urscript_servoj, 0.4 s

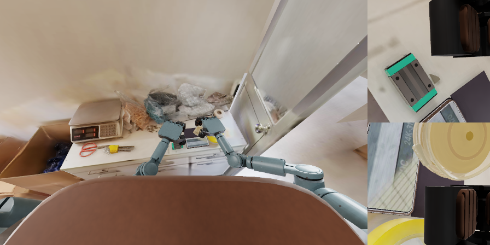R joints 134 -80 -10 53 -71 -54 -31, 507 -102 118, 3 29 -96, -100 8 -1, 59, tips -68 -67 111, -88 -140 119, -64 -151 116, -14 -82 62, 5 -92 53. L joints -89 -102 -63 74 -42 13 -123, 450 25 130, 0 -4 -100, 100 3 0, 71, tips -75 69 111, -87 150 116, -65 165 113, -12 83 61, 8 92 53. Torso joints 163. Base. Camera 59 2 741, 64 0 -77, 0 -100 0
servoj([2.3447, -1.3968, -0.1762, 0.9243, -1.2421, -0.9452, -0.5327]) # right
rq_move(151) # right
set_thumb([-0.068, -0.067, 0.111]) # right
set_index([-0.088, -0.140, 0.119]) # right
set_middle([-0.064, -0.151, 0.116]) # right
set_ring([-0.014, -0.082, 0.062]) # right
set_little([0.005, -0.092, 0.053]) # right
servoj([-1.5535, -1.7874, -1.0970, 1.2865, -0.7304, 0.2289, -2.1461]) # left
rq_move(132) # left
set_thumb([-0.075, 0.069, 0.111]) # left
set_index([-0.087, 0.150, 0.116]) # left
set_middle([-0.065, 0.165, 0.113]) # left
set_ring([-0.012, 0.083, 0.061]) # left
set_little([0.008, 0.092, 0.053]) # left
set_torso([0.163])
set_base([0.000, 0.000, 0.0000])

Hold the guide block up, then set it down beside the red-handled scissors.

rq_move(202) # right
servoj([-1.5801, -1.7648, -1.0803, 1.2193, -0.7093, 0.2652, -2.1692]) # left
rq_move(130) # left
set_index([-0.087, 0.149, 0.116]) # left
set_middle([-0.065, 0.164, 0.113]) # left
set_ring([-0.012, 0.082, 0.061]) # left
set_base([0.000, 0.000, 0.0002])
